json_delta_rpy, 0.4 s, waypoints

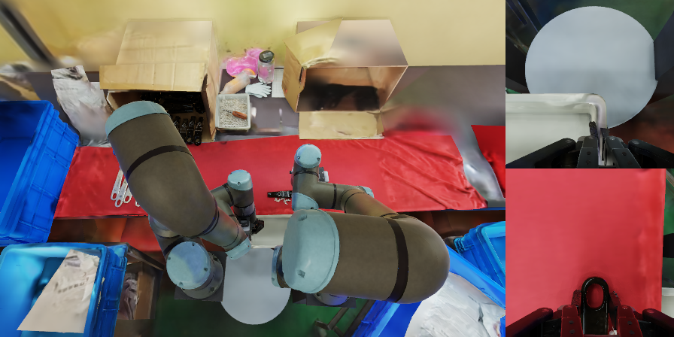R 312 -122 17, 5 -5 -100, -100 -6 -4, 33. L 155 64 -56, -33 -10 -94, -6 99 -8, 5. Camera -121 35 1002, 48 2 -88, 4 -100 0

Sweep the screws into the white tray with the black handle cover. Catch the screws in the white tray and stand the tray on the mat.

{"right": {"position": {"x": -27.0, "y": -0.9, "z": -0.2}, "rotation": {"roll": 0.1, "pitch": 0.0, "yaw": 0.0}, "grip": 0.00}, "left": {"position": {"x": 0.2, "y": -0.1, "z": 0.1}, "grip": 0.00}}
